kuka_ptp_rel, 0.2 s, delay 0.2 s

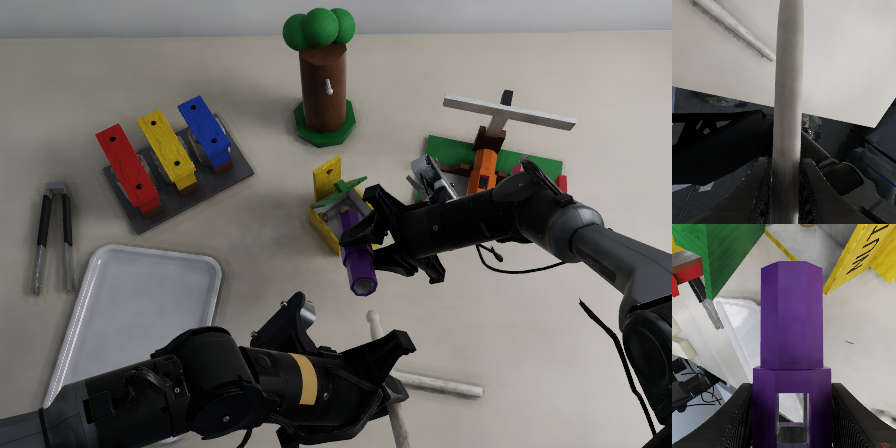R joints 20 107 -56 73 52 -11, 299 -31 119, 2 79 -61, -38 -55 -74, 38. L joints -68 77 -55 -21 35 -82, 98 -49 223, 7 -65 -76, 44 -66 61, 14. Camera -2 1 856, 41 0 -91, 0 -100 0

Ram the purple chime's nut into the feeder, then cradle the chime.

R: PTP_REL {A1 0.10, A2 0.37, A3 -3.98, A4 -10.43, A5 -3.12, A6 6.85}
R: GRIP(26.9)
L: PTP_REL {A1 0.00, A2 0.05, A3 0.03, A4 -0.07, A5 -0.05, A6 0.10}
L: GRIP(0.0)
